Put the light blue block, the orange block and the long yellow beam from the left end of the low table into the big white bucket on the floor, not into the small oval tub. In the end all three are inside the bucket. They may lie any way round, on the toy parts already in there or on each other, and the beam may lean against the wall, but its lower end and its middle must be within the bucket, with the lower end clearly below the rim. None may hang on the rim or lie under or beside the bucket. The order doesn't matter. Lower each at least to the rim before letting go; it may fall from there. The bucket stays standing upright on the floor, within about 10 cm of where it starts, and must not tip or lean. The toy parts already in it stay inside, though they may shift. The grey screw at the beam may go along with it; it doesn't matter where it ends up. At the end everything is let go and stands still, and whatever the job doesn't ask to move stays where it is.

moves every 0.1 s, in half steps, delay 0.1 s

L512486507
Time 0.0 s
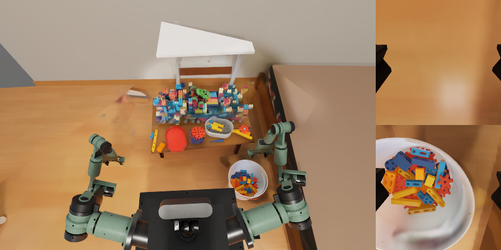C558 R602816389500600499600500504077e623790346 L374815379500600500600500503077e360791336

R506500499 L527472511503500500500
R506500499 L542452520506502499500
L552440525506504499500e520462556
L567430532508504499500e522450566
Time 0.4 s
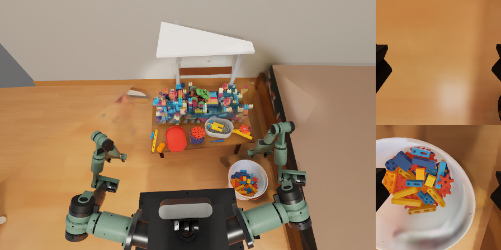C558 R602816389500600499600500504077e623790346 L380808382500600503600500503077e365787343

L574422538512506501500
L584426542513508500500
L591432546513506500500
L596446550512504501500e533442551
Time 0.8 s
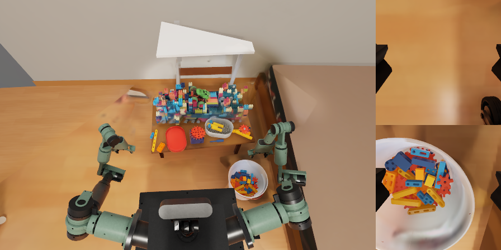C558 R602816390500600499600500504077e624790346 L397792391500599511600500499077e374777356

L600458550511506499500e521442544
L599474549510508500500
L596482550510504500500
L583492540
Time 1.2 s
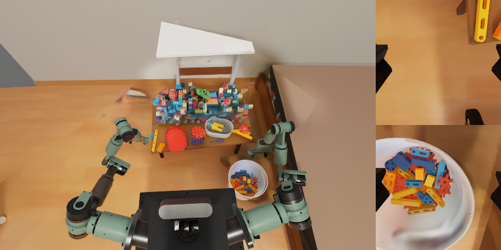C558 R602816390500600499600500504077e624790346 L417784402500598520600501495077e383766365

L569500531e519470518
L547502521e505474514
L530502513
L516502505
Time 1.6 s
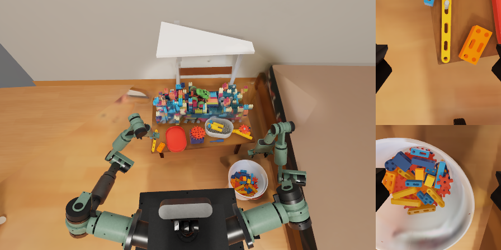C558 R602816390500600499600500504077e624790346 L430784409501598521600501494077e388761368

L504502498
hold
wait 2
L500518500500500500460
L499538504500500500460
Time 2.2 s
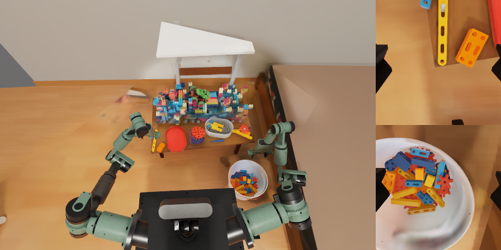C558 R602816390500600499600500504077e624790346 L432785410501598521600500495072e388761368

L498558506498502499466
L498570509498502499486
L498568509
L498560509
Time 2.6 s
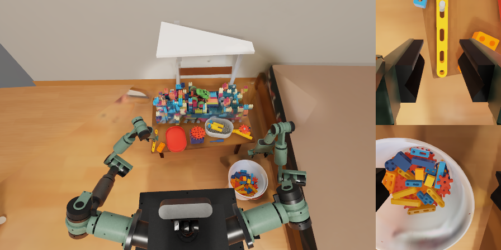C558 R602816390500600499600500504077e624790346 L432796412502598521600500493030e385767364

L499544507
L500530503
L500514500
hold
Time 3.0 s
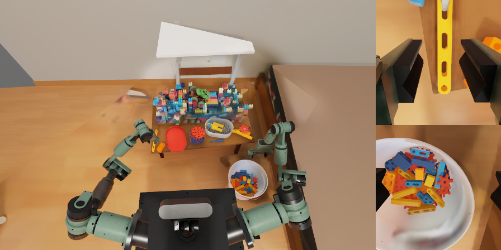C558 R602816390500600499600500504077e624790346 L432805413502598521600500493031e383771361

hold
hold
L503510502
L507520508
L505526507500500503500
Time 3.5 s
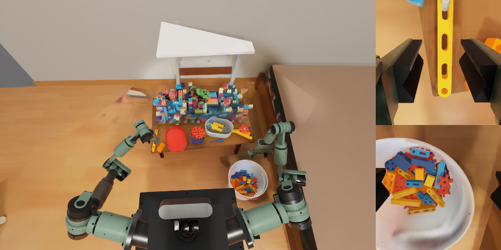C558 R602816390500600499600500504077e624790346 L432806414502598521600500494031e383772361

L502528504
L500524503
L500518503
L500508503
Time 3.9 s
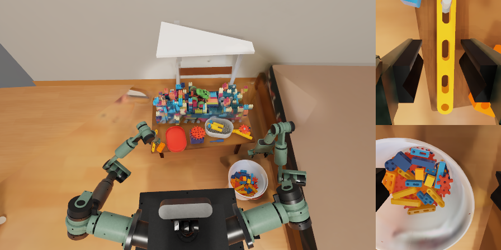C558 R602816390500600499600500504077e624790346 L432811415500598521600501494031e382773360

hold
hold
hold
L500500500500502500468
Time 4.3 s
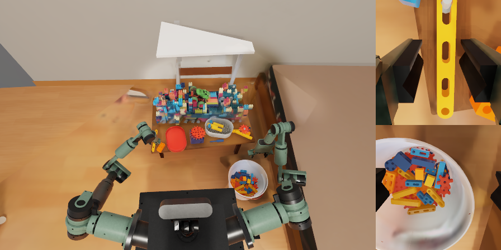C558 R602816390500600499600500504077e624790346 L432812415500598521600501494031e382774359

L500500500500500500468
L500500500500500500480
L500500500500500500488
L500500500500500500488
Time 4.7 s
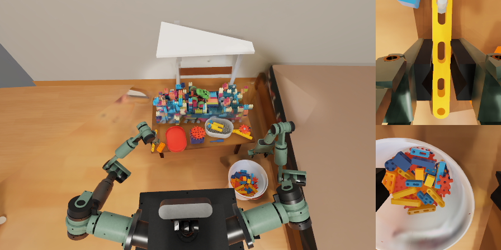C558 R602816390500600499600500504077e624790346 L433812415500598521600501493013e382773359

L500500500500500500488
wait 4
L499478494
L500456490
L508430483
L514412478
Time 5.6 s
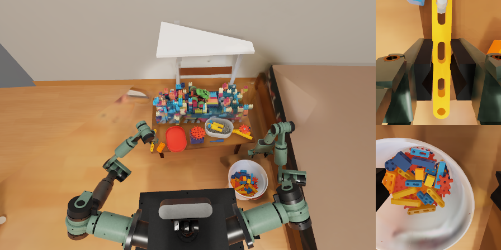C558 R602816390500600499600500504077e624790346 L432806413500598521600502494013e384771361

L546412470502512497490
L574416461505524494490
L598446460506528492490
L615476460508530493490
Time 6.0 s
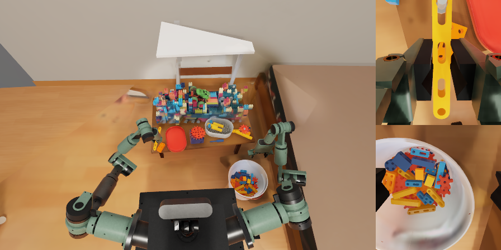C558 R602816390500600499600500504077e624790346 L444789406505597523598499483014e393764366

L620492460508534493490
L620496460506538492490
L620498460506538492490
L622498461509540492490e534482501
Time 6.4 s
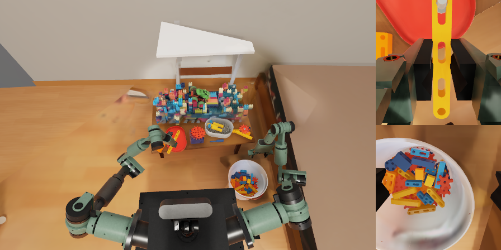C558 R602816390500600499600500504077e624790346 L470787398517595525590495457014e405763365

L622498461509542492490e526478505
L622498461507542491490
L620496464507540491490
L619498461507542491490
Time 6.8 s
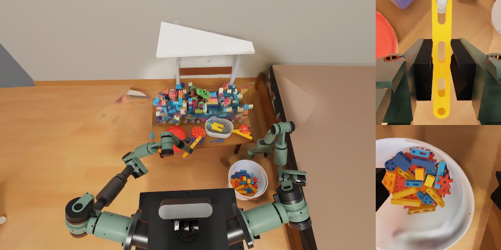C558 R602816390500600499600500504077e624790346 L496786390531592523572493431014e413760365

L620498460507542491490e528464509
L620496460507540491490e527456511
L620500460509540492490
L618504463509538492490
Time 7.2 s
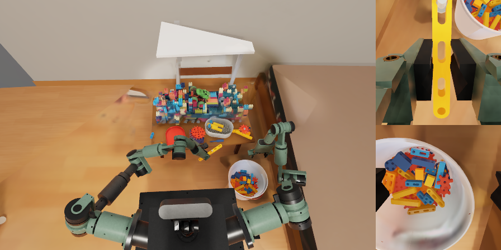C558 R602816390500600499600500504077e624790346 L523786381544588517545494411014e421753365

L619514458507538491490e546466493
L616526459506536492490e546462493
L610544464506532492490
L603560466506528492490
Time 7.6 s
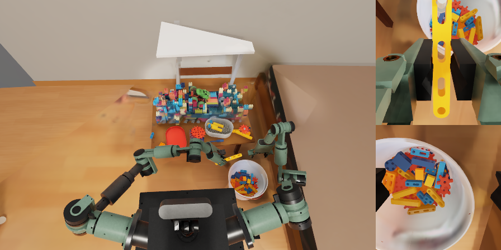C558 R602816390500600499600500504077e624790346 L548791373553585508518498402014e432748362

L592578463505522484490e520504485
L578592475503518477490
L563602478500510474490
L549614480500500474490
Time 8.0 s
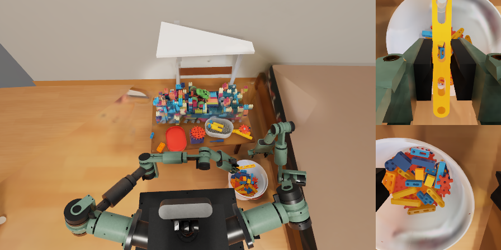C558 R602816390500600499600500504077e624790346 L567808367565576502501501400014e437752357

L536616483498500476490
L527614485499500479490e490554467
L520594490500498484490
L513574493500500487490
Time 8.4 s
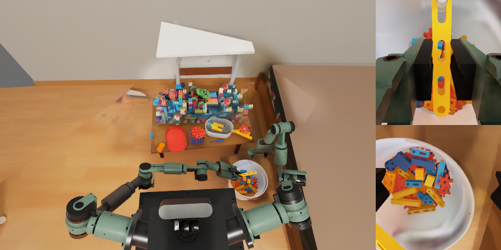C558 R602816390500600499600500504077e624790346 L575832364577564502501501400014e435765351

L509550495499500492490
L507532498e524464511
L503514500
Le502498501
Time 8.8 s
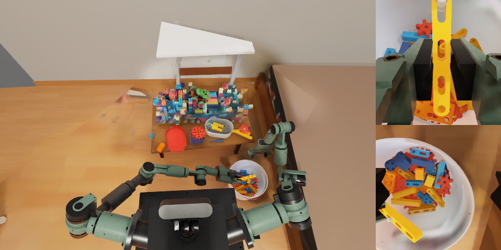C558 R602816390500600499600500504077e624790346 L577842363580560501501500400014e438762350

Le497508498
hold
hold
hold
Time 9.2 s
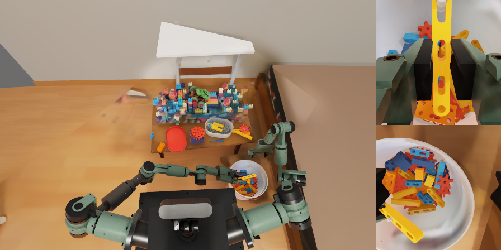C558 R602816390500600499600500504077e624790346 L577841363580560502502500400014e439761351

L500500500501500498536
L500500500501500498536
L499500502500500500531
L500500500500500500511
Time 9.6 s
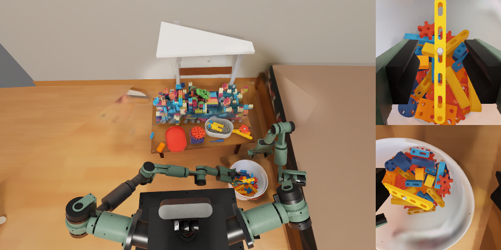C558 R602816390500600499600500504077e624790346 L577842363580560502501501400037e438762351

hold
hold
hold
hold
